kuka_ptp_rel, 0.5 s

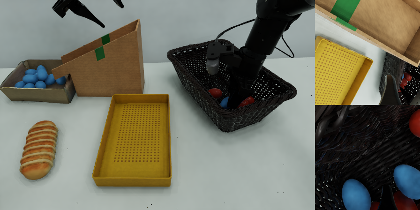R joints 9 146 -108 12 55 -74, 475 -162 46, 2 14 -99, 97 -24 -1, 48. L joints -11 128 -115 -28 61 -34, 517 123 244, 29 -47 -83, 45 -70 55, 49. Camera 29 13 416, 75 2 -66, 1 -100 -2

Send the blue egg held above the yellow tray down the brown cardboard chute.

R: PTP_REL {A1 0.20, A2 1.46, A3 -0.23, A4 0.19, A5 -1.18, A6 -0.13}
R: GRIP(48.6)
L: GRIP(50.0)
